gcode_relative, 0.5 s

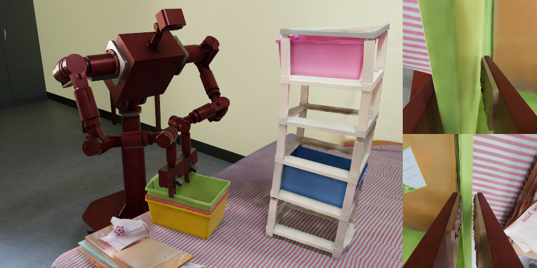R 363 -144 200, -1 0 -100, 38 -93 0, 8. L 248 42 167, -4 9 -99, 37 -92 -10, 16. Camera 1510 -999 1000, -70 63 -34, 67 75 0

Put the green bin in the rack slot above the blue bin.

T1 G91 G1 X1.0 Y-0.5 Z64.0 A0.0 B0.0 C0.2 S0.0
T2 G91 G1 X0.4 Y-3.0 Z65.6 A-14.8 B-5.7 C1.0 S0.0
